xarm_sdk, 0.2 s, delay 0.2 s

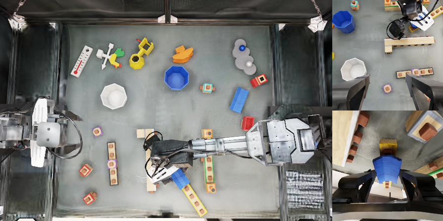R -157 -36 49, -43 -28 -86, 58 -82 -3, 43. L -8 235 270, 0 -57 -82, -100 1 0, 55. Camera -8 10 864, 10 -1 -100, 1 -100 1
right.set_servo_cartesian([-157.3, -35.7, 49.0, -178.2, 30.6, 36.3])
right.set_gripper_position(600)
left.set_servo_cartesian([-7.7, 234.9, 270.1, -180.0, -34.9, -90.4])
left.set_gripper_position(765)

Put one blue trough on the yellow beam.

right.set_servo_cartesian([-144.7, -38.4, 29.8, -180.5, 28.0, 36.5])
right.set_gripper_position(421)
left.set_servo_cartesian([-7.7, 235.0, 269.8, -180.1, -34.8, -90.4])
left.set_gripper_position(769)
